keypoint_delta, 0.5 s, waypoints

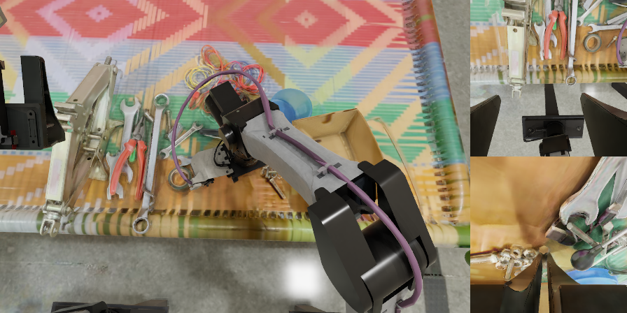R 53 686 241, -1 100 6, -40 -6 92, 5. L -276 389 176, 3 88 48, 100 -2 -2, 87. Camera 703, 0 94 34, 100 0 0

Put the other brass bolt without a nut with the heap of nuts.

R502500508494500506499500498 L500500500500500500500500500
